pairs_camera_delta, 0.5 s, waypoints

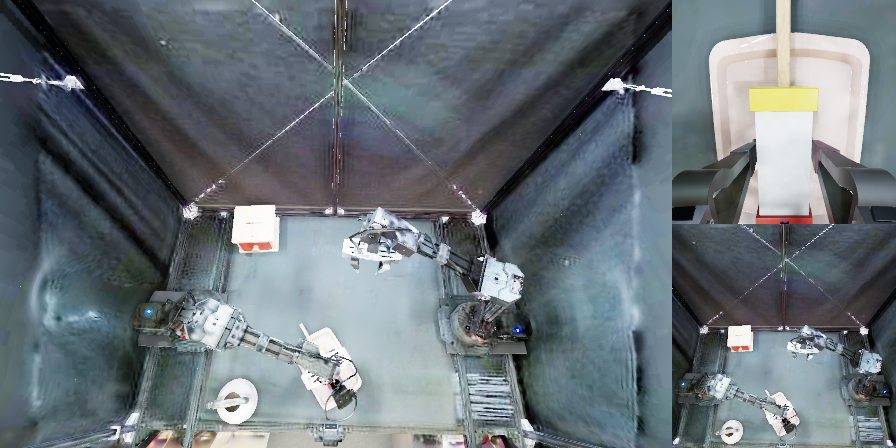R 88 130 868, -3 64 77, -99 -13 7, 45. L -39 454 1011, -9 38 92, 84 -47 27, 43. Camera 1144, 2 -44 -90

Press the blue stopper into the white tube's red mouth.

R: position x=+0 y=+1 z=+0 rotation rx=+0.2 ry=+0.5 rz=-0.1 grip=+1 | L: position x=-1 y=-8 z=-15 rotation rx=+0.3 ry=-0.3 rz=-0.1 grip=+15
